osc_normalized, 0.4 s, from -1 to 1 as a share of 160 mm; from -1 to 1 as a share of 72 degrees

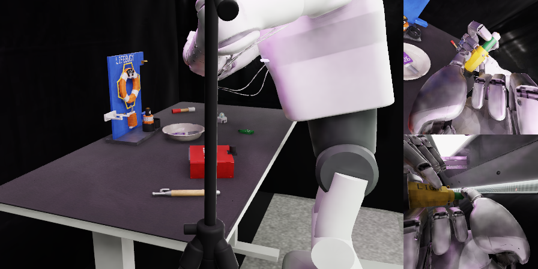R 388 -49 340, -42 64 65, -46 -76 45, 13, tips -46 -84 192, -45 -107 193, -28 -78 95, -8 -81 90, 11 -88 80. L 362 -42 294, 73 -68 0, -65 -69 33, 31, tips -49 80 190, -50 123 192, -28 84 91, -7 86 85, 10 93 75. Camera -27 1183 391, 30 -91 -28, -95 -31 0

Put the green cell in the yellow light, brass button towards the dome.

[-0.014, 0.000, -0.034, 0.000, 0.000, 0.000, 1.00, 0.000, 0.000, 0.000, 0.000, 0.000, 0.000, 0.000, 0.000, 0.000, 0.000, 0.000, 0.000, 0.000, 0.000, 0.000, 0.003, -0.001, 0.002, -0.001, -0.002, 0.001, 1.00, 0.000, 0.000, 0.000, 0.000, 0.000, 0.000, 0.000, 0.000, 0.000, 0.000, 0.000, 0.000, 0.000, 0.000, 0.000]
